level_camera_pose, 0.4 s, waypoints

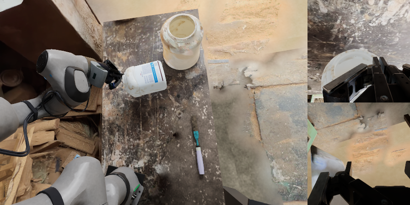R 482 447 42, 11 88 45, -97 0 24, 88. L -238 739 313, 41 89 21, -23 -12 97, 7. Camera 855, -13 96 25, 99 13 0
R620612260511588545403500524088 L441685328541589521477488597007

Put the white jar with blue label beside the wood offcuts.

L417685348534590527456490589000
